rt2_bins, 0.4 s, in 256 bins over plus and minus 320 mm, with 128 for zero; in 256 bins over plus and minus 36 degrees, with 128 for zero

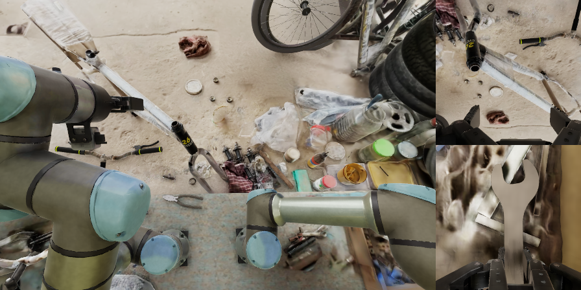R 13 -924 232, -1 17 -99, 100 4 0, 25. L 370 225 692, 49 -3 -87, 1 100 -3, 88. Camera 77 1 1135, 38 -4 -93, -4 -100 3

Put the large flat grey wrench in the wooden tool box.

0 128 128 128 128 128 126 86 128 128 128 128 128 128 0
